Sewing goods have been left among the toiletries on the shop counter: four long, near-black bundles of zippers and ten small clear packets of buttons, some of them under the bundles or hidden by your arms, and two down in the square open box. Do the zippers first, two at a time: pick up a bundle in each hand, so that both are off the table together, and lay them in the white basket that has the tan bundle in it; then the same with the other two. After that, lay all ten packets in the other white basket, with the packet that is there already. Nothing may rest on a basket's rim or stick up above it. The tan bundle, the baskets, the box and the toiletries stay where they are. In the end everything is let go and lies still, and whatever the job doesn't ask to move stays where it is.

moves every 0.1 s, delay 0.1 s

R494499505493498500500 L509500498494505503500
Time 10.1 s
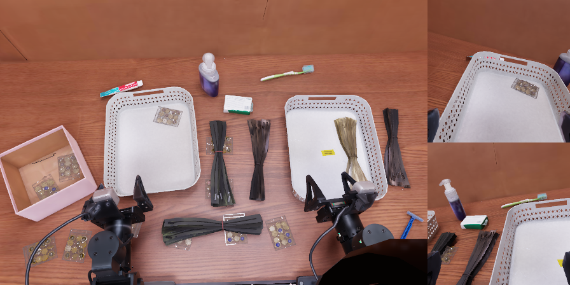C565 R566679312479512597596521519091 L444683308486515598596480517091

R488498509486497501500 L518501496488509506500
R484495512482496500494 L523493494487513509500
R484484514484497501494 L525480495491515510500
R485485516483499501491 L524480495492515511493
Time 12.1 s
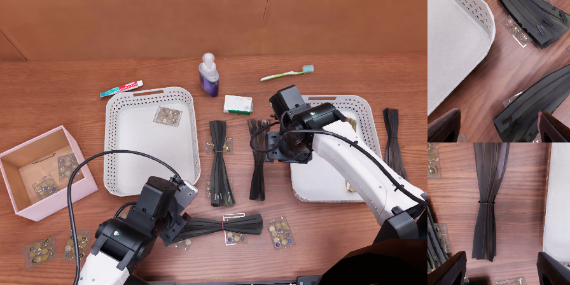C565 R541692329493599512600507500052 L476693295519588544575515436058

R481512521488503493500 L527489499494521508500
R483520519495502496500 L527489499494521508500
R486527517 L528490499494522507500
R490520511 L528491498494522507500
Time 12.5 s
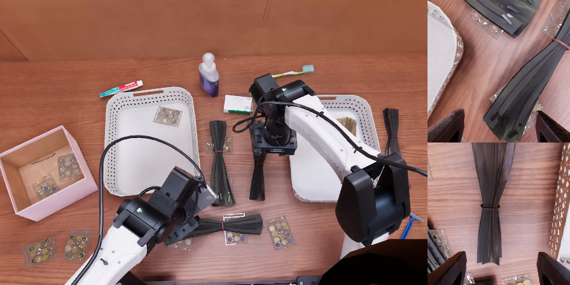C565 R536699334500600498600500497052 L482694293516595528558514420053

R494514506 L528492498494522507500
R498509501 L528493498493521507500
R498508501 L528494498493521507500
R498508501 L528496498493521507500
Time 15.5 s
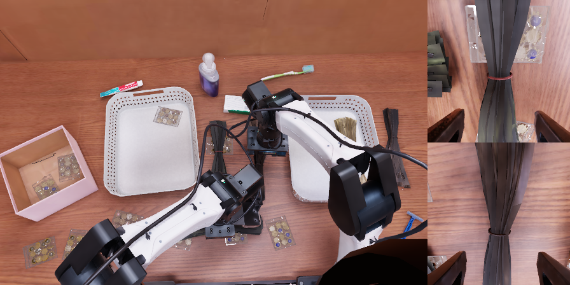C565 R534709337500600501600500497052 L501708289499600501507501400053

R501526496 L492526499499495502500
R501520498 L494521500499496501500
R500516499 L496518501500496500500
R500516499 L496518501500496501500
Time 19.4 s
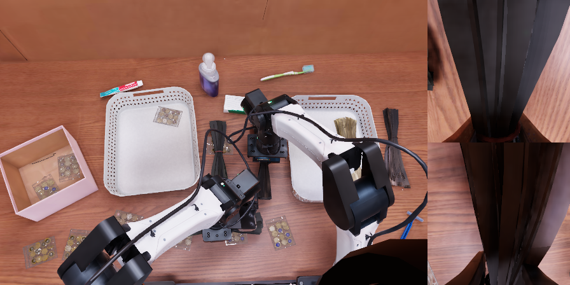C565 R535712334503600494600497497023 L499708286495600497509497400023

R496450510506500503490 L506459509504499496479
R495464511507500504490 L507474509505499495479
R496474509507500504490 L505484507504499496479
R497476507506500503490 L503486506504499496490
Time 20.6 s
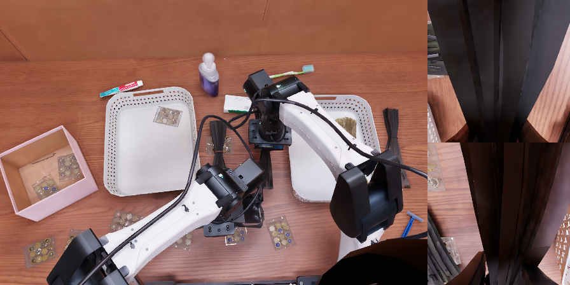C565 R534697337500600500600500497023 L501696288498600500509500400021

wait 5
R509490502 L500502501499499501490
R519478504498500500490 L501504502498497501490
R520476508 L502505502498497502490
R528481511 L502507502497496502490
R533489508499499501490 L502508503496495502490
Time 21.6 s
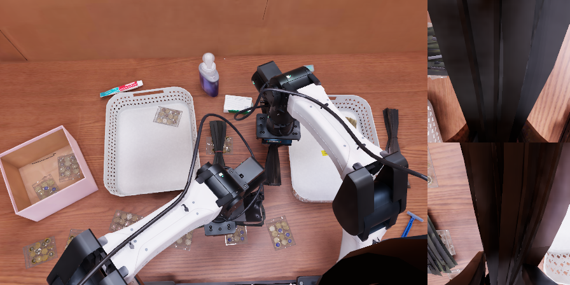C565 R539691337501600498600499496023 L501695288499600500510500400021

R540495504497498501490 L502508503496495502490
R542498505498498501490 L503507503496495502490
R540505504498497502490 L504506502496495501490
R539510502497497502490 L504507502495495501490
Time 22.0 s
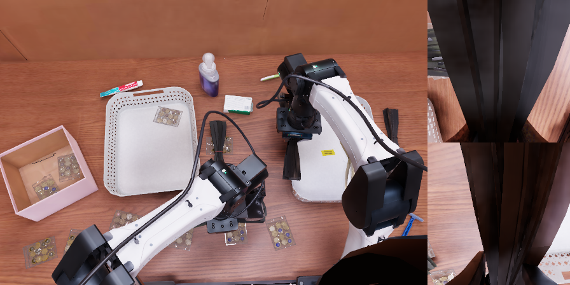C565 R552690340501600495600498494023 L502695290498600500513500401021

R535520499496496502490 L503507502495495501490
R532528498495496501490 L504507502495495501490
R526537497495496502490 L504507502495495501490
R521543496494496502490 L505507502495495501490
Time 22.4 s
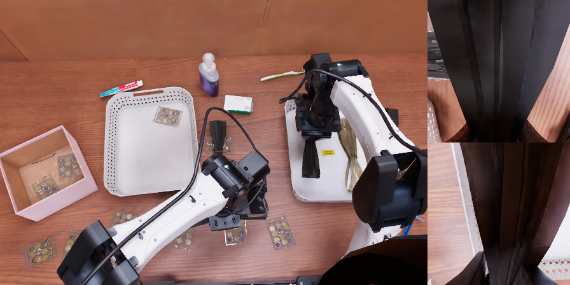C565 R564694342501600494600499495023 L503695291499600498516498401021

R515550493493497501490 L504507503495494501490
R509555491493498501490 L505507503495494501490
R505559488492498501490 L505507503495494501490
R504558486492499501490 L505507503495494501490
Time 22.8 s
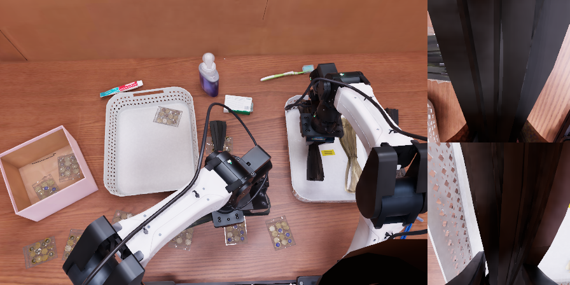C565 R568705344500600494600499498023 L505695292499600497519497402021

R503553486493499501490 L505507503495494501490
R502548486494500501490 L506507504495493501490
R502539486494500501490 L507507505495493500490
R502532486494500501490 L507507505495492500490
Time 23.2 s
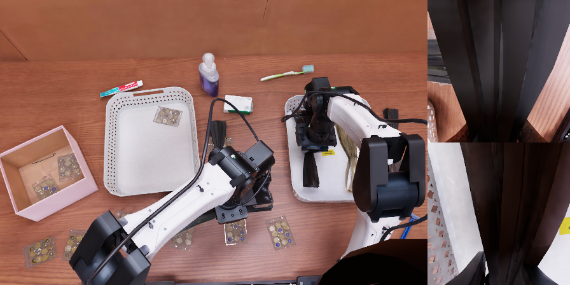C565 R568717343500600493600499499023 L507694294500600496523496403021

R502525487494500501490 L507507505494492500490
R502521488494501501490 L508507505494492500490
R502518488494501501521 L509507506494492500490
R502517488495501501521 L509507506494491500490
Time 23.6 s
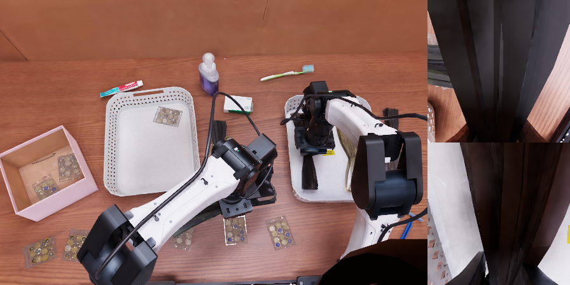C565 R568720343501600493600499499024 L509693296502600494529494405021

R502515489495501501517 L510507507494490500490
R503513490496501501500 L510507507494490500490
R502499494497501502500 L512507508494489499490
R501485498499500502500 L512507509493489499490
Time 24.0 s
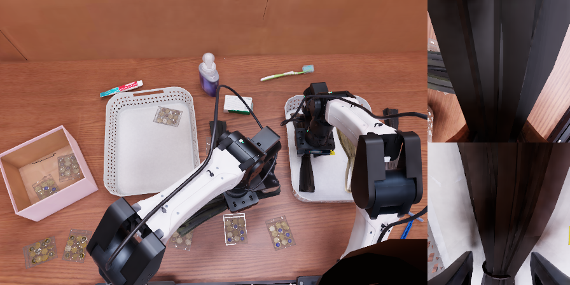C565 R569721342501600492600499498042 L513692299504600492536491407021

R504472501 L513507509493488499490
R507459508503500502500 L513507510493488499490
R508460511506500502500 L510508507494490499490
R516462512508501503500 L512508508493489498490
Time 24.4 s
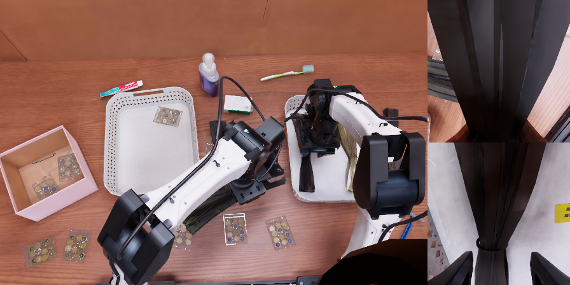C565 R571715341500599487600499498042 L517691303507599490545488411021

R523465510507501503500 L514507510493487498490
R533471509506501503500 L518507514493485497490
R537475511506500503500 L519507515492484497490
R538482510506500502500 L521506516492483496490
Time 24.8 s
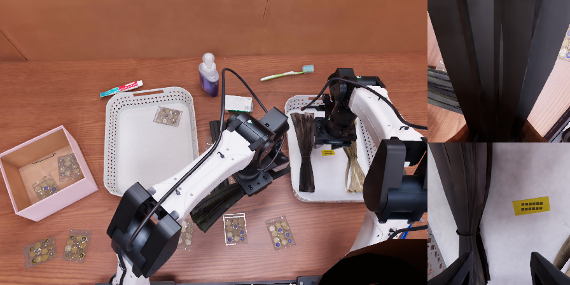C565 R580707343499600492600501495042 L521690308512599489554485417021

R538488509505499502500 L522506517492482495490
R538492508504499502500 L524506519493481494490
R538494509504499502500 L526506521493480494490
R539497508503499502505 L529506523493478493490
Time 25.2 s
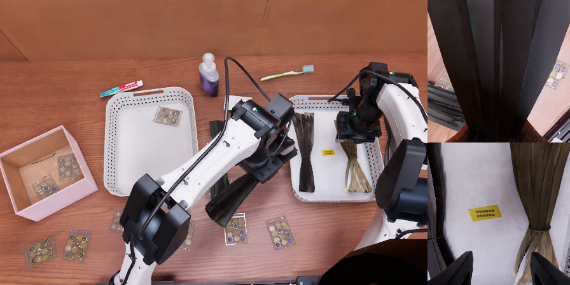C565 R594703346498600497600501492042 L528688314520597490565479427021

R538500507502499503505 L531506526493477492490
R538501507502499503505 L533506527493476491490
R538500507503499502500 L533505528494475491490
R538499508503499502500 L535507526494475491490
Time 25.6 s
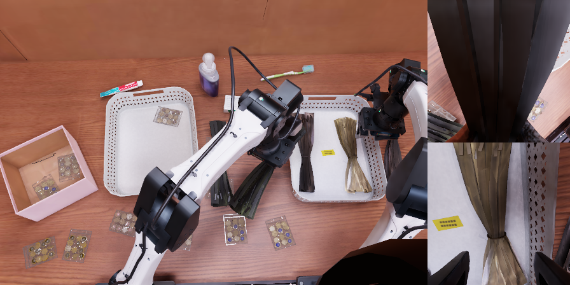C565 R608701348498600501599502490048 L538686323531595495577472442021

R539499507503499502500 L536508524495476491490
R539500508503499501500 L538512522496476492490
R539500507502499501500 L539516520496476493490
R537500509503498501500 L540520519497476493490
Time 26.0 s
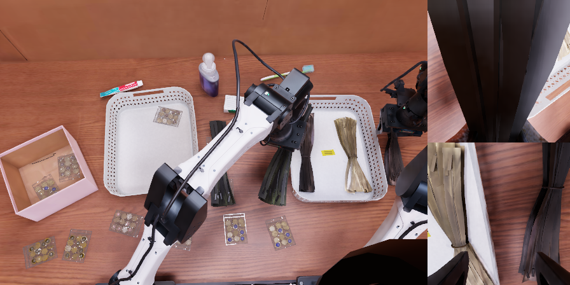C565 R622699350499600505599502488049 L549683333543590506584463461021

R536501510504498500500 L540524517498477494490
R523503507503498501500 L527524510497483497490
R517509506501498501500 L522523510498483498490
R513513507501498501500 L521521512500484497490
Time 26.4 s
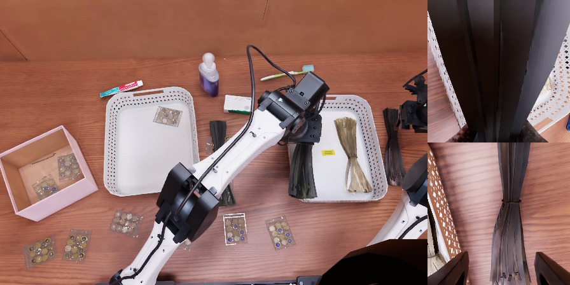C565 R634698353501600508599500488049 L560685339549586517586455477021

R513516506 L522521513501484497490
R510513504 L518526508499487500490
R506509505 L515529506498489501490
R503506506 L514526507499491501490
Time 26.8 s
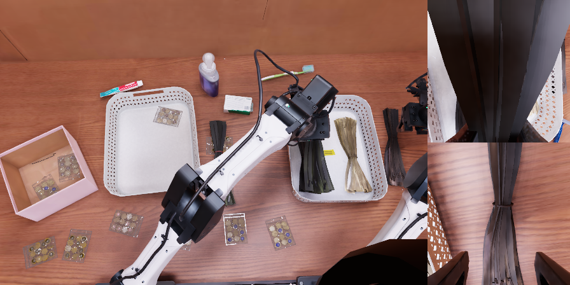C565 R637701353501600507599500489049 L565685343551582526586451487021

R502505506 L513522507500493500490
R502506506 L513519506500494500490
R502507505 L513520504500495501490
R502507505 L513521504500495501490
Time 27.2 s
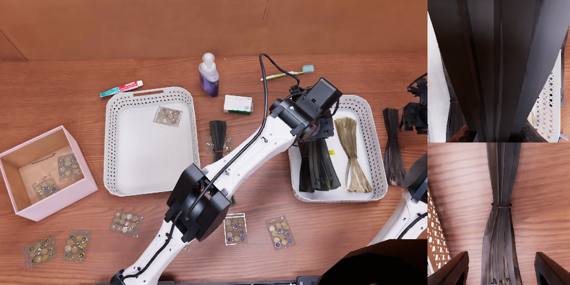C565 R637701353501600508599500489049 L568687345550581531586450493021

R501506503 L512522503500496501490
R501503502 L510521502499497501490
R501501501 L507520500
L506519499
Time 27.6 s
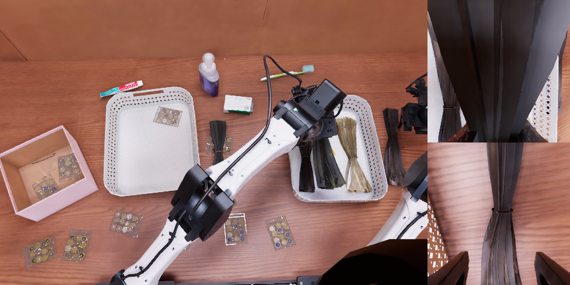C565 R637703354500600508599501489049 L570687346550580533586449495021

L506519499
L506519498
L506519498
L505517498
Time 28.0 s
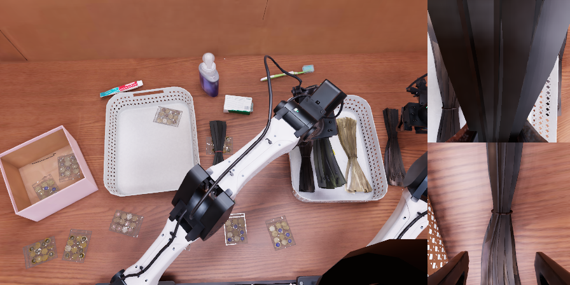C565 R637703354500600509599501489049 L571688347549580533586449496021

L503512499
L501505500
hold
L500496501
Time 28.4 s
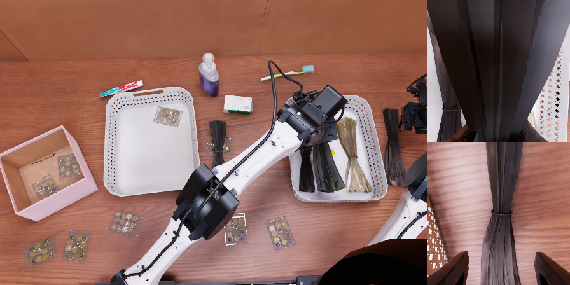C565 R637703354500600509599501489049 L571693346548582532587451497021

L500497500
L500497500
L500497500
L500497500
L500497500
L500497500
L500497500
L500497500
L504511502501500500506
L509525504
L507542502499500503500
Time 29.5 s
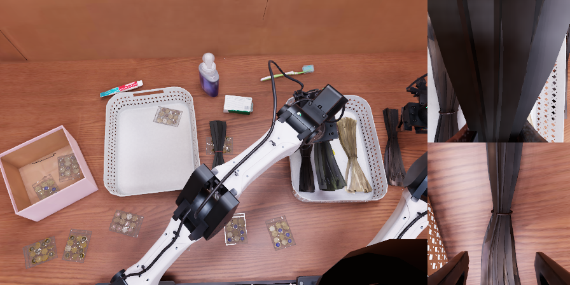C565 R637703354500600509599501489049 L573692347550580535586448496021

L501562497496500506500
L497566494495500507500
L493562493495500507500
L493550494496500506500
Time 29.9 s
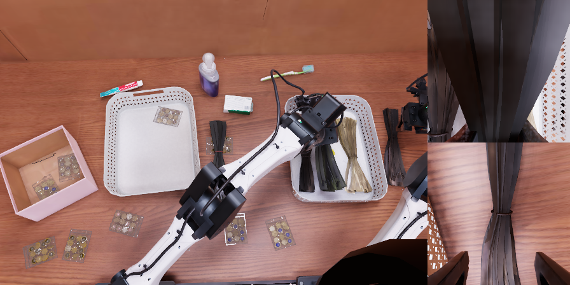C565 R637703354500600509599501489049 L575702348550579535585448495021

L494542495497500505500
L499536498497500504500
L504535500497500503500
L507536501497500503500
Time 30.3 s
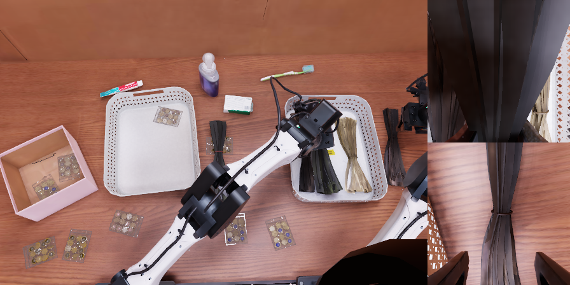C565 R637703354500600509599501489049 L576708349550579536585448495021

L508538501498501504500
L507541500497501505500
L505543499497500506500
L502541498497500506500
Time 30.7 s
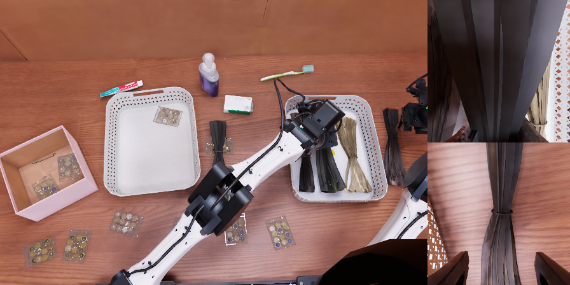C565 R637703354499600509599501489049 L580711351551578536584446495022

L499538497497500506500
L496534496497501507500
L495532495498501507500
L494530494498501506520
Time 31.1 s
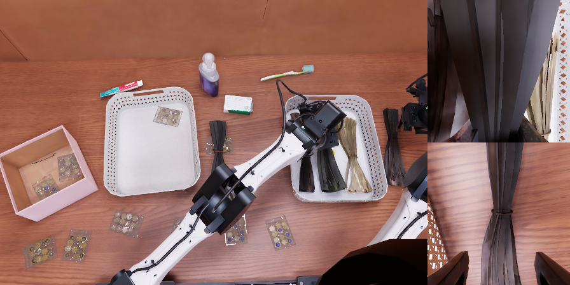C565 R637703354499600508599501489049 L581714352551578535584446496022

L493530494498501507520
L492530493497501507511
L492529492497501507500
L491521492497501505500
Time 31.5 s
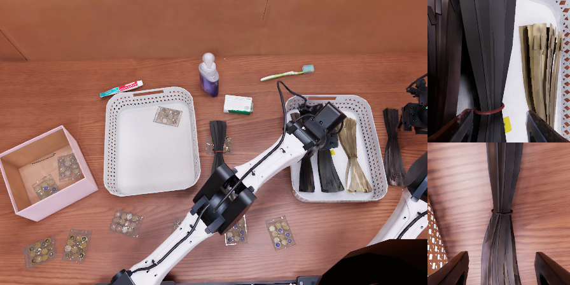C565 R637703354499600508599501489049 L581715352550579536585448496041

L491512493498501504500
L487496492
L483477491501501500500
L480455494
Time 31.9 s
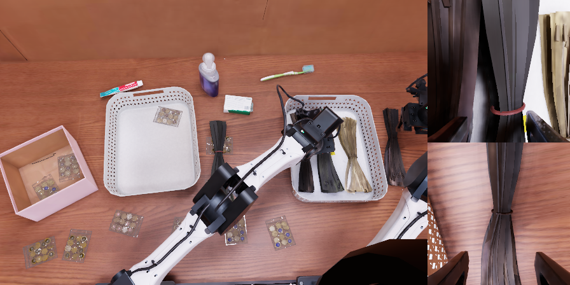C565 R637703354499600508599501489049 L579720350548581534587450497041

L481434500503500499500
L476430503503499501500
L471433505504498503500
L463444507505497504500
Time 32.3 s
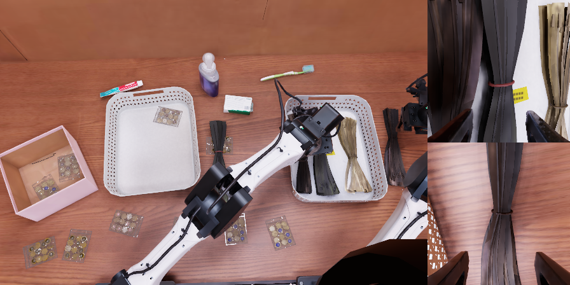C565 R637703354499600508599501489049 L573710345543585531589455498041

L456454509505497505500
L449465506505496507500
L446475503504496509500
L445482500503497510500
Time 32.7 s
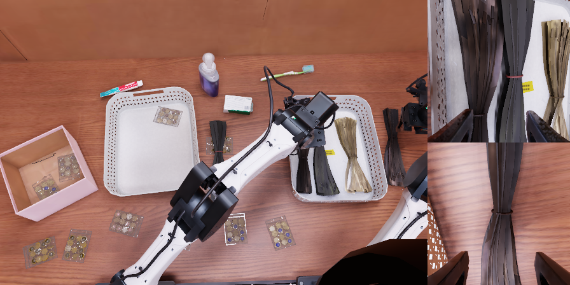C565 R637703354499600508599501489049 L562699345537587534592461499041

L445484499503497510500
L445484499503497510505
L445483499503497510505
L445483498502497510506
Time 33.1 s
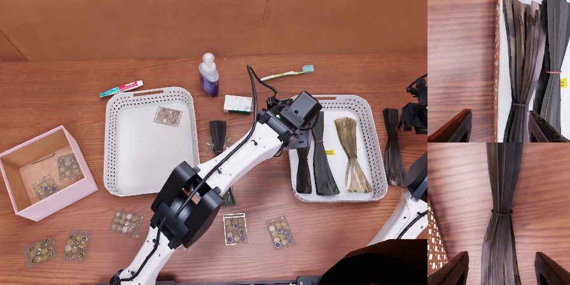C565 R637703354499600509599501489049 L548698343526590535596472501043

L444484498502498510500
L445484498502498510500
L445485498502498510500
L445486497502498511505
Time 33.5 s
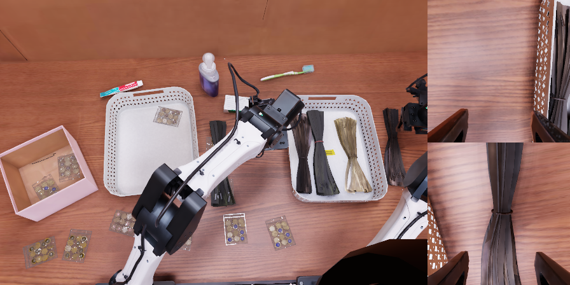C565 R637703354499600509599501489049 L533696342516592535598482502048

L445487496501498511505
L445490496501498511500
L446492496500498511500
L459493496500499508500
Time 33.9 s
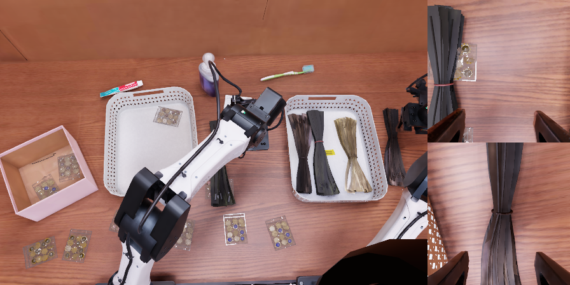C565 R637703354499600509599501489049 L519694340505594534600493504052

L464498498501499507500
L468503497501500506500
L471503498501499505500
L477504500502499503500
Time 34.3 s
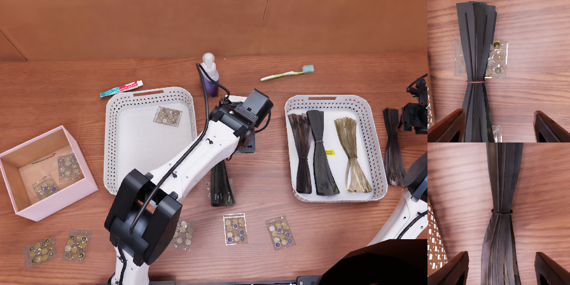C565 R637703354499600509599501489049 L510696339498594533600501504052

L484504500
L486505499
L486504498
L486502499
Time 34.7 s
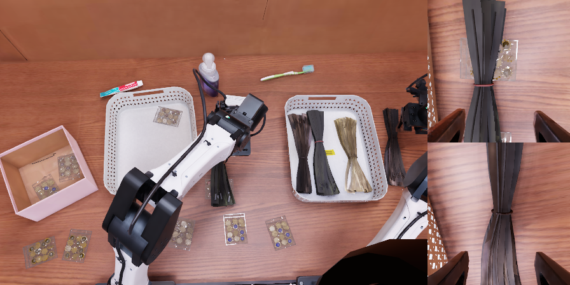C565 R637703354499600509599501489049 L508700339497594534600502503052

L486502499
L487502500
L487502499
L487500499
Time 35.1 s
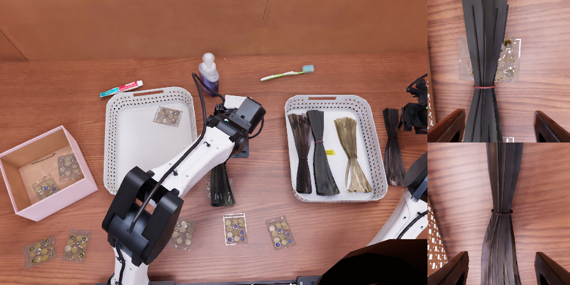C565 R637703354499600509599501489049 L508703339497594534600502503052

L488498499
L488496499
L489496500
L489496500
L489496500
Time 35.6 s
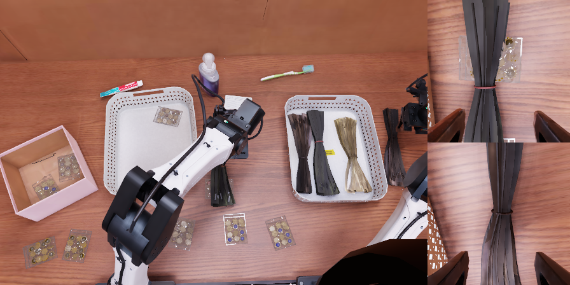C565 R637703354499600509599501489049 L507704339497594534600502503052

L491495500
L495494500
L498496500
hold
